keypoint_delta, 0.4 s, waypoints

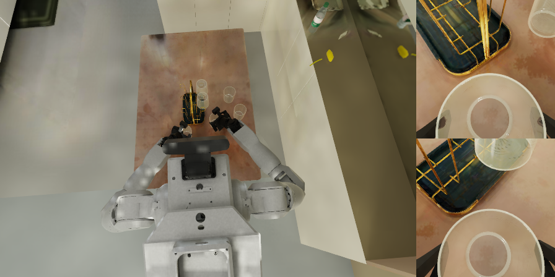R 41 1331 581, -49 70 52, 73 0 69, 86. L -150 1335 493, 38 71 59, 84 0 -54, 79. Camera 1410, 0 95 32, 100 1 0

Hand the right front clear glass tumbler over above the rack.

R499502500515501515483502485 L501500501509501494490503505
